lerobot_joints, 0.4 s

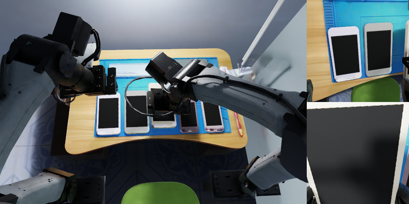R joints 44 98 67 -50 -6 44, 229 -23 64, 5 19 -98, 1 -98 -19, 82. L joints -18 78 73 -71 7 -19, 253 162 179, 20 -20 -96, -3 -98 20, 96. Camera -10 40 723, 37 -5 -93, -4 -100 3
{"right_j1.pos": 44.4, "right_j2.pos": 97.7, "right_j3.pos": 67.0, "right_j4.pos": -49.8, "right_j5.pos": -5.9, "right_j6.pos": 44.2, "right_grip.pos": 83, "left_j1.pos": -18.5, "left_j2.pos": 77.7, "left_j3.pos": 73.0, "left_j4.pos": -70.6, "left_j5.pos": 7.5, "left_j6.pos": -18.8, "left_grip.pos": 98}

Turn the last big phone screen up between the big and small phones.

{"right_j1.pos": 48.0, "right_j2.pos": 103.6, "right_j3.pos": 69.3, "right_j4.pos": -54.2, "right_j5.pos": 2.0, "right_j6.pos": 49.1, "right_grip.pos": 41, "left_j1.pos": -20.7, "left_j2.pos": 76.4, "left_j3.pos": 70.6, "left_j4.pos": -74.3, "left_j5.pos": -4.2, "left_j6.pos": -20.9, "left_grip.pos": 98}
